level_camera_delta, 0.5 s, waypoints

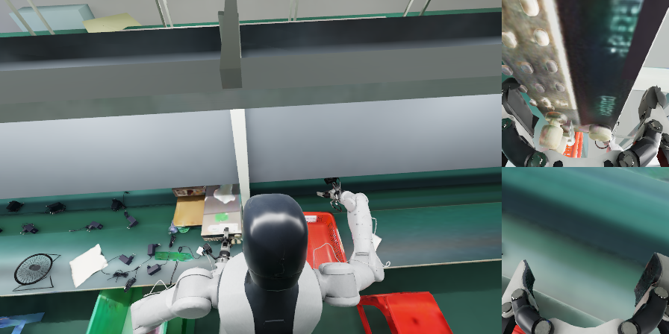R 445 1100 673, -36 60 72, 90 2 43, 120. L -158 1110 399, 6 13 99, 0 -99 13, 118. Camera 1258, -2 79 62, 100 3 0

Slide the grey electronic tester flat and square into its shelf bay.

L497488521504499500496
